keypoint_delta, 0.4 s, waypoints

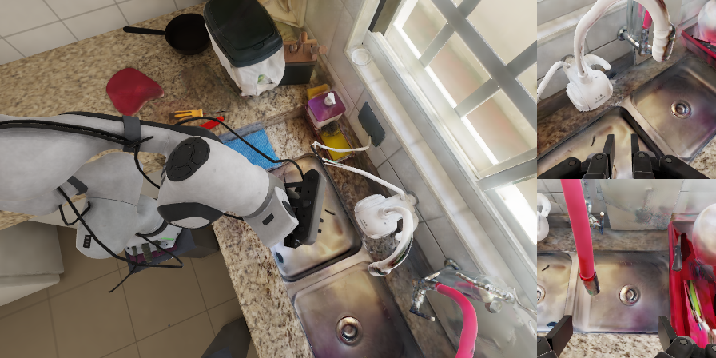R 185 584 -290, 45 87 21, 39 2 -92, 88. L 106 598 79, 62 77 -15, -24 0 -97, 19. Camera 978, 0 95 30, 100 0 0

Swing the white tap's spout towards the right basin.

L549503463497495488500495468
